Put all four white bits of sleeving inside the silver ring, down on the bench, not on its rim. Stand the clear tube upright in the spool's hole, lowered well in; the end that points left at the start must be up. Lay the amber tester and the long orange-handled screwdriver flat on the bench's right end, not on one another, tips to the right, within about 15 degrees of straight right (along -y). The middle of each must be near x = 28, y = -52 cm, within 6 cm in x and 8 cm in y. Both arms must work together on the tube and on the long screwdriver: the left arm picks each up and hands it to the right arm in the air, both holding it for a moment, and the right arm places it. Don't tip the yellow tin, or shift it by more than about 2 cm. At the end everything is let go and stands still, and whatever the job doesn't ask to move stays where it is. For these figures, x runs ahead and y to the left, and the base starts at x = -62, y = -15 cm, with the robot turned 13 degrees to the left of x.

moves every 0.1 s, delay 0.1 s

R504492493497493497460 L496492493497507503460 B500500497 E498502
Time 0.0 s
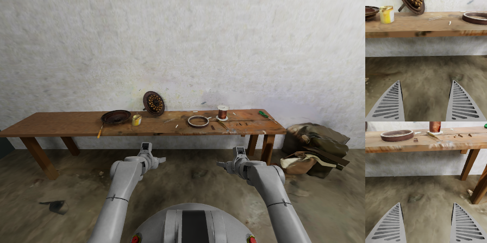C530 R562666408498566575600503500118e554603263 L453660412502564577600500497119e438602265 E500530

R508483486495486494460 L492485485494513506460
R513476485494483491460 L486479483493516509460
R514476485494483491460 L486479482493516509460
R514475486494483491460 L484478483494516509461
R515476486494483491481 L484478483494516509486
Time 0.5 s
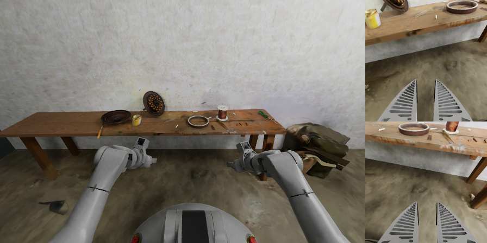C530 R565658400487574566597494525036e571602265 L451653404512572568596509473035e422595269 E500530

R516475486494484491500 L484478483494516509500
R517475486494484490500 L483478484494516509500
R516474486494483490500 L483478484493516510500
R517474487495483491500 L482477484493516510500
R519473487495484491500 L482475486494516509500
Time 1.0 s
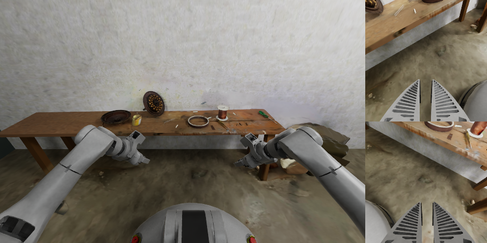C530 R569648391480583552583486554025e597592272 L446644394520582553582516444027e401577276 E500530

R517473487495484491500 L482475486495516509500
R517472488495483491500 L483474486495516509500
R516472489495483491500 L484474486495516509500
R517470490495484491500 L484472488495516509500
R516469491496484491500 L485472488495516508500
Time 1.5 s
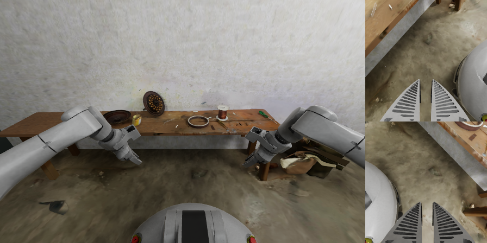C530 R575638381479592534561485578025e616573279 L441635383521591536559517421027e389553282 E500530

R517468493497484491500 L483470491496516508500
R515469491496483492500 L484472490495516509500e495456507
R515469491496483492500e514461510 L484472490495516509500e497459508
R515469491496484492500e511463509 L484464495497515508500
R515464494496484492500 L485468493497516508500
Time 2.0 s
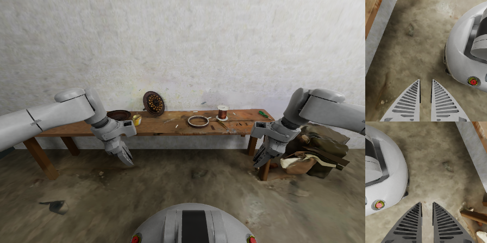C530 R580628372484597518532488594025e624555283 L435625374515597518531512406027e386532286 E500530

R514467494496483492500 L488474488495516508500
R514462497498484493500 L487465494497516507500
R513456500499484493500 L487457499498517507500e508435506
R512455500499483493500e502434507 L487455499498517507500e513433505
R511453500498481492500e498432508 L487454498498519508500e519432505
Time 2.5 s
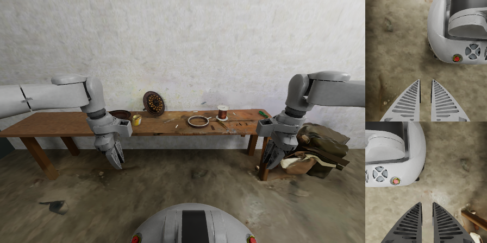C530 R587620362494600501503499600025e628535286 L429620362506600501503501400027e388513289 E500530

R508460507501487495500e497451505 L491461505500513506500e514451502
R504469515504494497500e498473503 L496469513503506503500e508473499
R500486510503499499500 L500486509503502501500
R500497503 L501498501
hold
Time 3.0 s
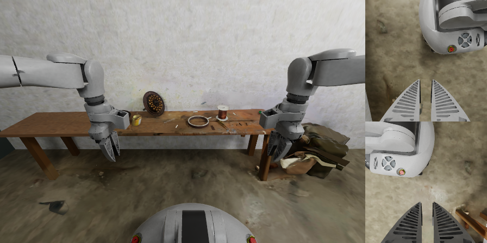C530 R589610363500600500489500599025e627519288 L427609363499600500490500401027e392498291 E500530

hold
B505500500
B510500500
B515500500
B519500500
B521500500
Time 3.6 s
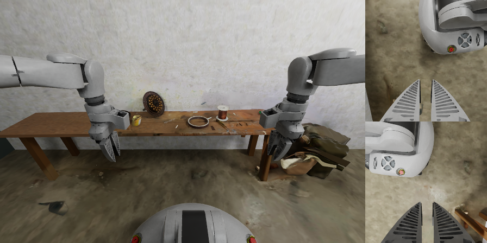C530 R591606365500600501491499600025e629516290 L429606367499600500488500401027e393494295 E500530

B522500500
B522500500
B522500500
B522500500
B522500500
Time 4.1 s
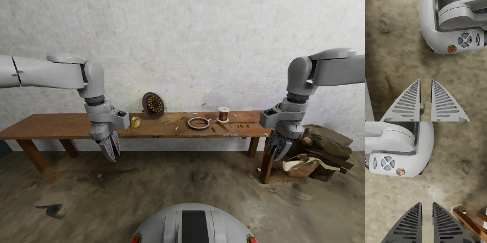C531 R590609363500600501490499600025e628518287 L428608363499600500489500401027e392497291 E500530

B522500500
B522500500
B522500500
B522500500
B522500500
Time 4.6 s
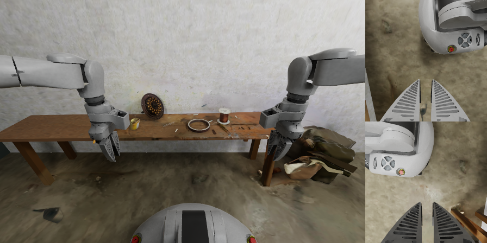C530 R589609364500600501491499600025e626519289 L427609366499600500488500401027e391497294 E500530

B522500500
B522500500
B522500500
B522500500
B522500500
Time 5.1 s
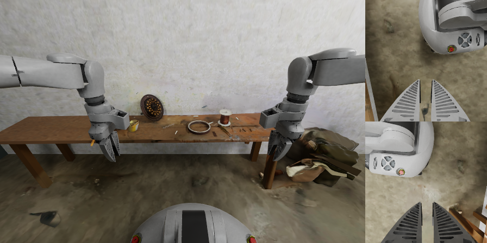C530 R590610363500600501491499600025e628520287 L428610365499600500488500401027e392498293 E500530

B522500500
B522500500
B522500500
B522500500
B522500500
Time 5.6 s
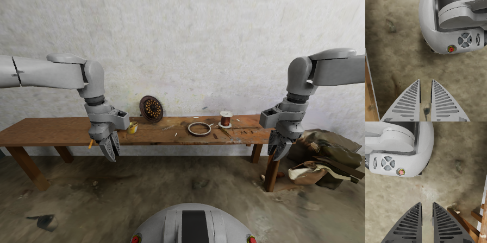C531 R592610362500600501491499600025e630520286 L430610363499600500488500401027e394498291 E500530

B522500500
B522500500
B522500500
B522500500
B522500500
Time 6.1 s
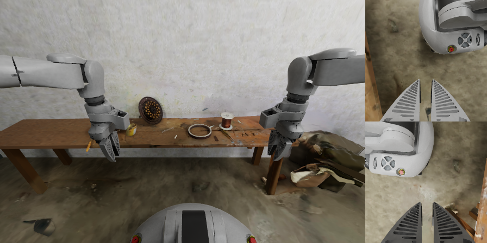C531 R589610361500600501491499600025e626520285 L427610363499600500488500401027e391498291 E500530

B522500500
B522500500
B522500500
B522500500
B522500500
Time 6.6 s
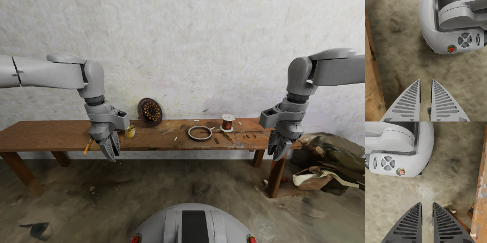C531 R594611364500600501491499600025e632520288 L432610366499600500488500401027e396499294 E500530

B522500500
B522500500
B522500500
B522500500
B522500500
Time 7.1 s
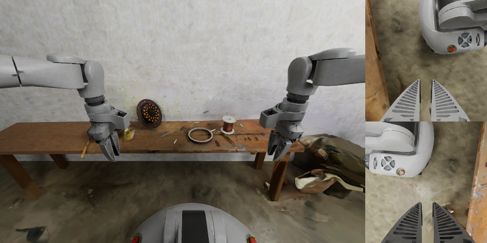C531 R591609362500600501490499600025e628518287 L428608363499600500489500401027e393497291 E500530

B522500500
B522500500
B522500500
B522499500
B522500500
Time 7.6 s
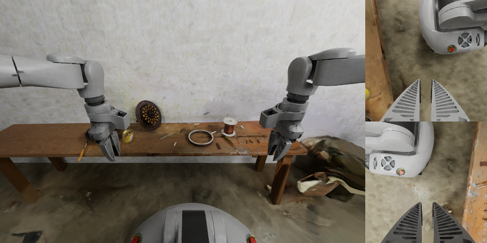C530 R590609360500600501491499600025e627518285 L428609363499600500488500401027e391497291 E500530

B521500500
B522500500
B522500500
B522500500
B522500500
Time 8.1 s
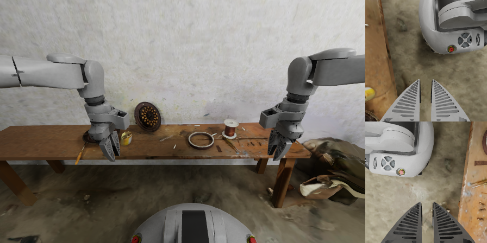C531 R590613360500600501490499600025e627523285 L427613361499600500489500401027e392501289 E500530

B522500500
B522500500
B522500500
B522500500
B522500500
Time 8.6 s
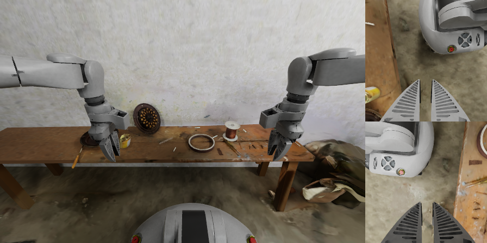C531 R589610363500600501490499600025e627520288 L427610363499600500489500401027e392498291 E500530

B522500500
B522500500
B522500500
B522500500
B522500500
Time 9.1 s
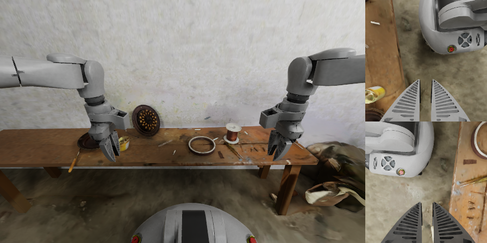C530 R589609363500600501491499600025e627519288 L427609364499600500489500401027e392497292 E500530

B522500500
B522500500
B522500500
B522500500
B522499500
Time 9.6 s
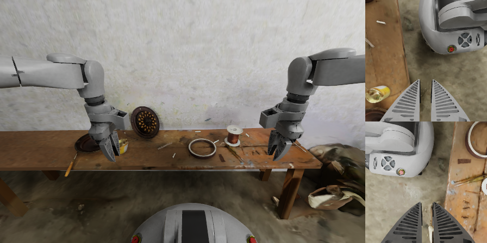C531 R591609359500600501491499600025e629518284 L429608360499600500489500401027e393497288 E500530

B522499500
B522500500
B522500500
B522500500
B522500500
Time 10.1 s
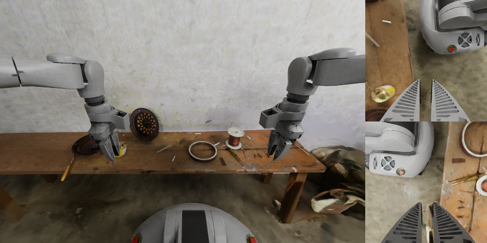C530 R587608365500600501491499600025e624518290 L425608367499600500488500401027e389496295 E500530

B522500500
B522500500
B522500500
B521500500
B521499500
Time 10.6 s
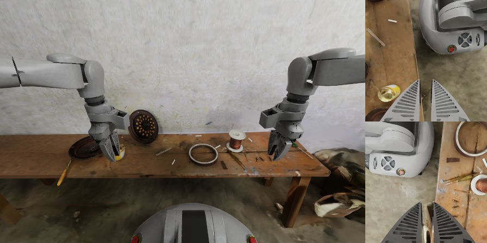C530 R590611363500600501492499600025e627520288 L428610366499600500487500401027e392499295 E500530

B521499500
B522499500
B522499500
B522499500
B522499500
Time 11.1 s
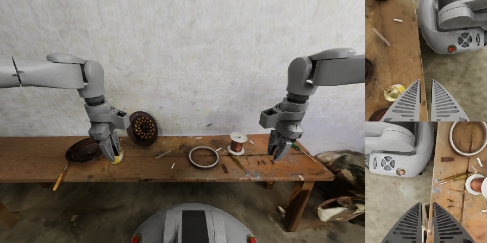C531 R591612361500600501491499600025e629521286 L429611363499600500488500401027e393500291 E500530

B522499500
B522499500
B522499500
B522499500
B522499500
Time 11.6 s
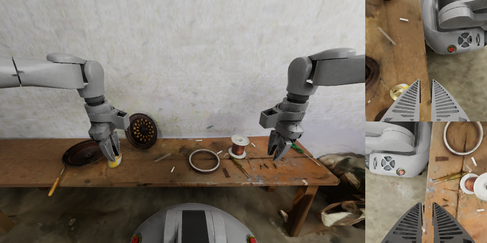C530 R590610361500600501491499600025e627519286 L428609363499600500488500401027e392498291 E500530

B522499500
B522499500
B522499500
B522499500
B522499500
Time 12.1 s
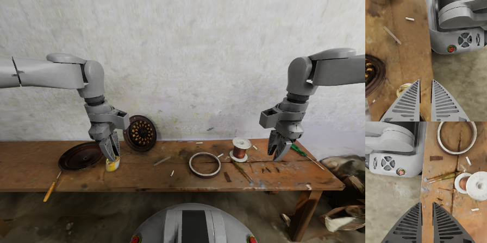C530 R589609360500600501492499600025e626518284 L427608362499600500488500401027e391497291 E500530

B522499500
B522499500
B522499500
B522499500
B522499500
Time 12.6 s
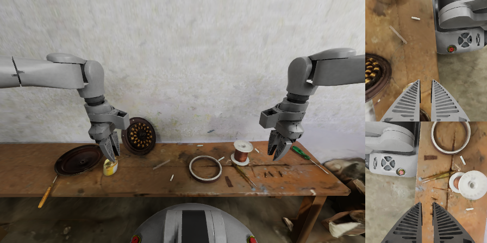C530 R587611360500600501491499600025e624520285 L424610363499600500488500401027e388499291 E500530

B522499500
B522499500
B517499500
B512499500
B507499500
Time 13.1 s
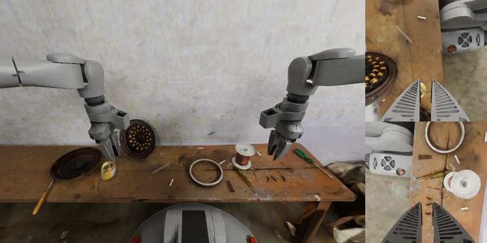C531 R590614361500600501491499600025e627523285 L427613362499600500488500401027e392502290 E500530

hold
hold
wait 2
R498500503501501501500e500501501
R494501514503505504500e498502503
R488502528505510507500e496505508
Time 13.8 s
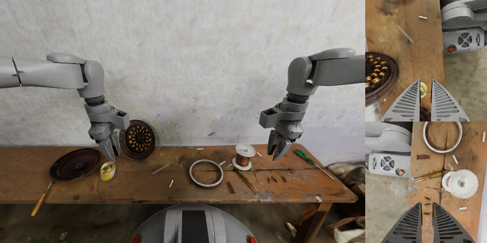C531 R588614363498600503493497600025e627524286 L427613361499600500488500401027e392502289 E500530

R486504542507514509500e494508512
R486506551508519511500e492511515
R490507558509523512500e491514516
R497510562509527513500e490517517
R505514560508530512500e488520517
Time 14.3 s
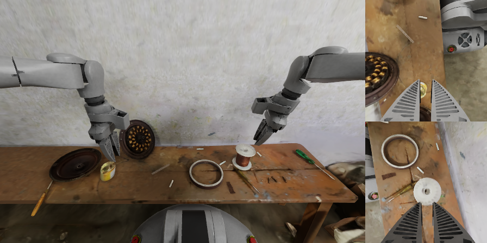C531 R583613388483596521526484595025e623528292 L427613361499600500488500401027e392502289 E500530

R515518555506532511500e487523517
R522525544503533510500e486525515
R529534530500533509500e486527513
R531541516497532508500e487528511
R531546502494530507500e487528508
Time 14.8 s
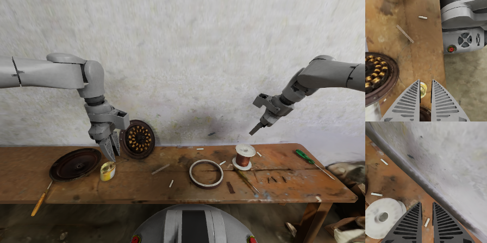C531 R592621413484590541576485563025e617538299 L427613361499600500488500401027e392502289 E500530

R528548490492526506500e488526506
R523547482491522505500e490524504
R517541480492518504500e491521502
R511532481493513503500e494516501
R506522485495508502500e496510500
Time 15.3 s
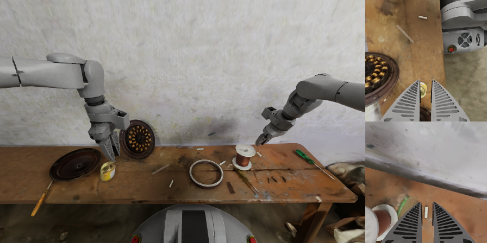C531 R604639409491593536596498529025e612548302 L427613361499600500488500401027e392502289 E500530

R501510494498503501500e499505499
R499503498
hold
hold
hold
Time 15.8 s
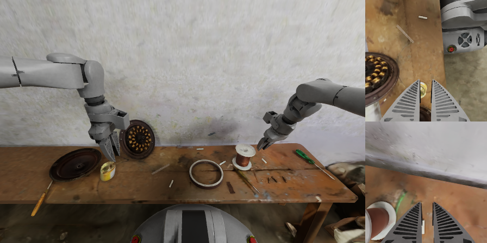C531 R606643406492594533597500524025e611551302 L427613361499600500488500401027e392502289 E500530

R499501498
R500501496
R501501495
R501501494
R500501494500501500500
